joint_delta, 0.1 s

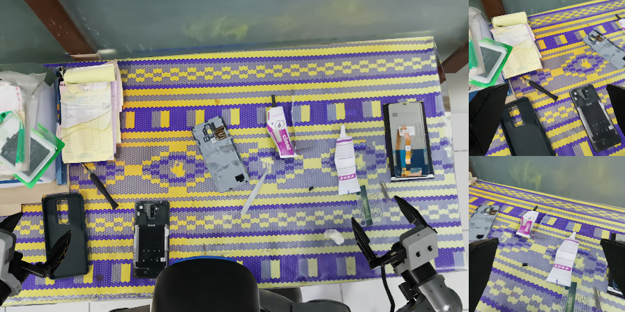R joints 13 -15 -71 -41 24 47 80, 164 -269 177, 88 39 -27, 40 -92 -2, 82. L joints 38 64 106 -34 -68 84 -52, 158 275 247, 76 -34 -56, -37 -93 6, 82. Camera 109 -22 937, 21 -1 -98, -4 -100 0

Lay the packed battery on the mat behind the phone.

L503484482477528461502500
